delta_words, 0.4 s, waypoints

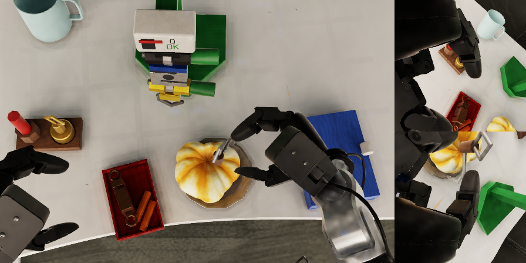R 62 670 214, -86 50 -7, -8 1 100, 38, tips 2 58 132, 0 107 127, -44 44 62. L -163 594 135, 68 71 18, 25 0 -97, 63, tips 12 -44 133, 11 -116 136, -33 -36 59. Camera 777, 0 94 35, 100 0 0

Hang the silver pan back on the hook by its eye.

R left 21 down 12 near 2 ccw 1 tipleft 1 open 6t500500500i500499500m500500500 L left 2 down 1 near 1 tipaway 0 close 4t500501500i500499500
